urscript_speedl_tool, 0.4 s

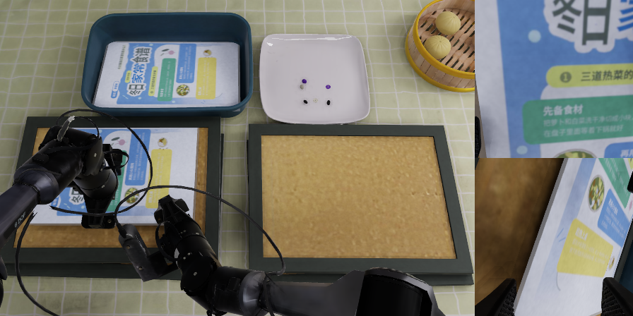R -117 797 249, -36 65 66, -33 -76 56, 50. L -233 803 286, -1 100 4, 1 -4 100, 93. Camera 866, 0 91 41, 100 0 0

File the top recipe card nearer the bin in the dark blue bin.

speedl(in_tool([-0.001, 0.017, 0.022, 0.00, 0.00, 0.00]), a=5) # right
rq_move(125) # right
speedl(in_tool([-0.001, 0.004, -0.003, 0.00, 0.00, 0.00]), a=5) # left
rq_move(12) # left
